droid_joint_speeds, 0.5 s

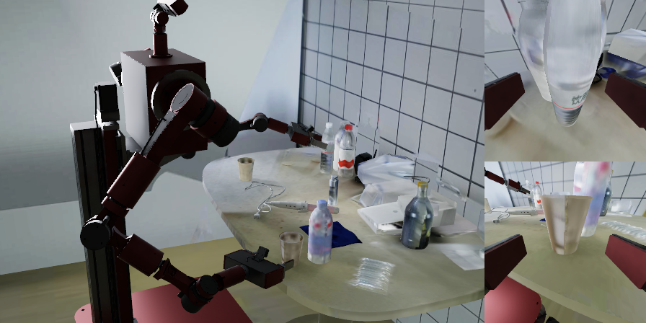R joints 48 -85 -66 -91 131 54 -129, 236 -404 43, 92 38 -14, 38 -92 2, 92. L joints -112 -93 113 -83 -8 34 1, 795 229 142, 85 -40 -35, -42 -91 1, 92. Torso joints 565. Base. Head 0 49. Camera -448 -1630 860, 40 85 -34, 91 -42 0

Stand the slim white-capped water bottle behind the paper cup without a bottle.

[-0.16, -0.01, 0.09, -0.06, 0.07, 0.10, -0.01, 0.00, -0.13, -0.06, 0.00, 0.23, 0.00, -0.09, 0.02, 0.70, 0.000, 0.000, 0.000, -0.006, 0.00, 0.00]
